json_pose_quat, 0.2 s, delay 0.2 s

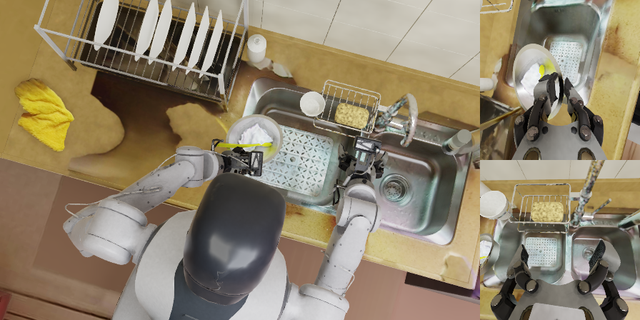R 459 -238 181, 80 14 -59, 16 -99 -1, 121. L 319 32 96, 41 -60 -68, -91 -33 -26, 11. Camera 63 -32 1831, 14 6 -99, 38 -92 0
{"right": {"position": [0.459, -0.238, 0.181], "rotation": [0.042, -0.889, -0.070, -0.451], "gripper": 0.121}, "left": {"position": [0.319, 0.032, 0.096], "rotation": [0.120, 0.722, -0.566, 0.379], "gripper": 0.011}}

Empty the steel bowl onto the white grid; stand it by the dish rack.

{"left": {"position": [0.335, -0.009, 0.076], "rotation": [0.180, 0.737, -0.535, 0.372], "gripper": 0.000}}
